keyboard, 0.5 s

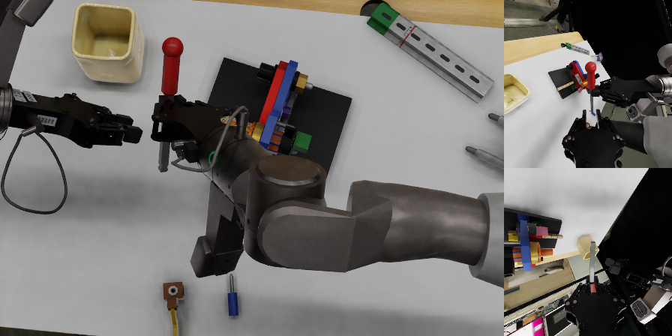R -91 855 252, -45 68 58, -88 -43 -19, 10. L -143 862 225, 82 58 -2, 46 -66 -59, 23. Camera 1087, 0 98 20, 100 0 0

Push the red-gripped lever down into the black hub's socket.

R> x10 L> d5 f2 s2
